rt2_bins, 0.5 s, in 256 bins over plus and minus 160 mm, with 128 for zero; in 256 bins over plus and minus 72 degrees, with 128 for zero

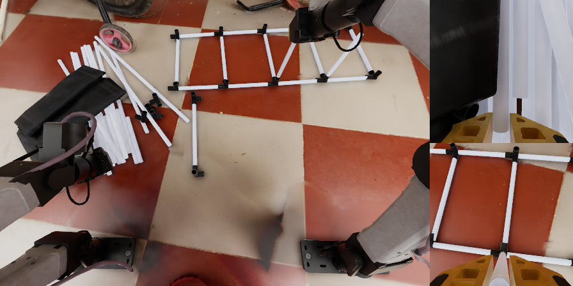R 535 -209 206, 64 15 -76, 19 -98 -3, 11. L 232 343 28, 39 23 -89, 44 -90 -4, 11. Camera 71 -4 558, 39 2 -92, 1 -100 -2

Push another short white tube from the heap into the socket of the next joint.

0 128 128 128 128 128 128 255 128 128 128 128 128 128 255
